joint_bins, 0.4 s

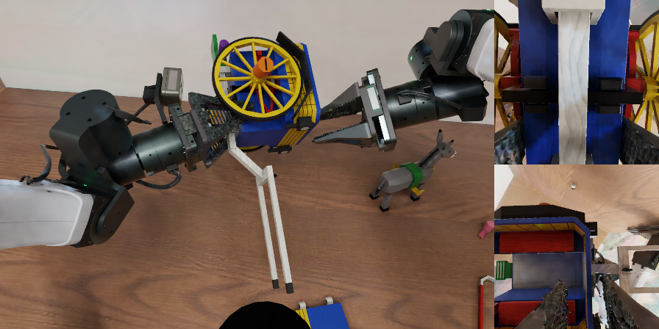R joints 3 108 98 -77 -67 58, 352 -79 272, -2 91 -40, -81 -25 -52, 26. L joints -14 83 32 60 44 -68, 339 40 281, 51 -86 10, -46 -17 87, 64. Camera -25 2 567, 70 4 -71, 9 -100 3

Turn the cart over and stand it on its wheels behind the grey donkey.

139 122 113 162 130 159 72 128 129 128 127 128 128 126
